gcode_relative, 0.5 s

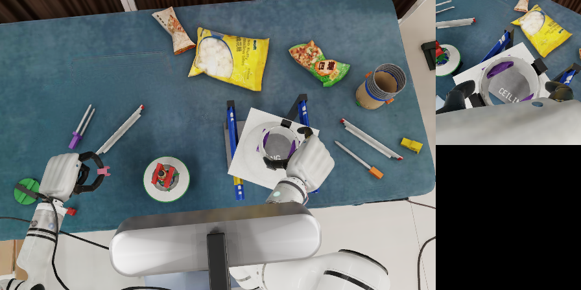R 364 -169 317, 54 36 -76, 56 -83 0, 92, tips -2 77 138, -10 159 146, -18 69 92, -34 75 80, -50 77 69. L 369 252 237, 9 -69 -72, 99 -1 14, 12, tips -3 101 112, 16 115 143, 21 69 88, 37 74 78, 53 78 69. Camera 199 -6 1119, 22 -3 -97, -11 -99 0

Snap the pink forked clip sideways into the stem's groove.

T1 G91 G1 X0.0 Y0.0 Z0.0 A0.0 B0.0 C0.0 S95.7
T2 G91 G1 X-4.4 Y-22.8 Z12.5 A-20.5 B1.4 C0.6 S0.0
